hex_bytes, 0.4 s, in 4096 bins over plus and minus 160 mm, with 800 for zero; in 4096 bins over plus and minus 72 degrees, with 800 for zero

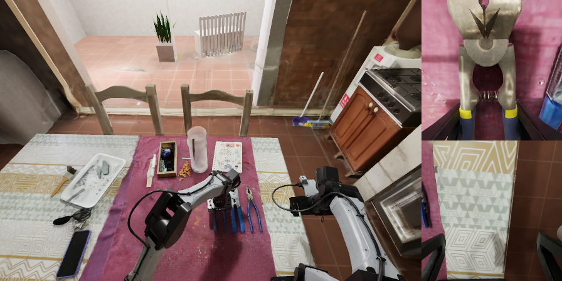R 359 716 293, -1 98 22, 100 0 4, 98. L 26 836 343, -1 100 -2, 100 1 5, 54. Camera 855, -1 73 68, 100 1 0

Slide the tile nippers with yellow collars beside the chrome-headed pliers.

8018017FC8027FC7FF0077FB7FB7FE7FF7FC7FEDD9
